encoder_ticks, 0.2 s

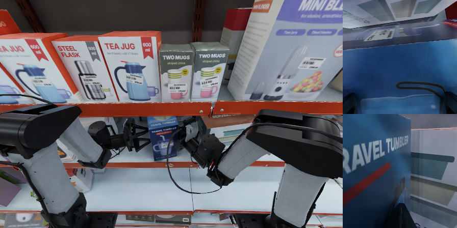R joints 52 107 27 84 17 -1, 307 -1 487, 82 57 6, 57 -82 -1, 0. L joints -6 105 19 84 69 -82, 282 121 461, 25 -97 -1, -11 -4 99, 81. Camera -76 12 883, 77 1 -64, 1 -100 -1
2637,3271,2356,3007,2238,2039,0,1977,3244,2269,3009,2835,1117,81

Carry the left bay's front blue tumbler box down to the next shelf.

2648,3306,2370,2987,2168,2053,0,1952,3271,2296,3001,2787,1112,81
